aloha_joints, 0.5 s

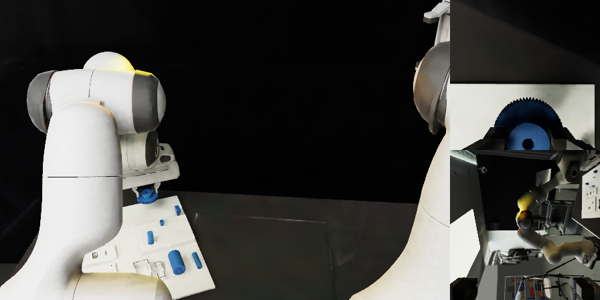R joints 7 6 -44 -95 67 32 17, 401 -310 615, -40 91 -11, 4 -10 -99, 78. L joints 4 36 2 -111 -2 147 29, 622 301 77, 2 0 -100, 37 -93 0, 33. Camera -387 31 880, 84 3 -54, 4 -100 0
[0.062, 0.620, 0.026, -1.933, -0.029, 2.569, 0.504, 0.42, 0.125, 0.098, -0.768, -1.660, 1.173, 0.565, 0.303, 1.00]

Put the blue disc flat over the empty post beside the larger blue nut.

[0.261, 0.496, 0.040, -2.160, -0.036, 2.654, 0.726, 0.29, 0.125, 0.098, -0.768, -1.660, 1.173, 0.565, 0.303, 1.00]
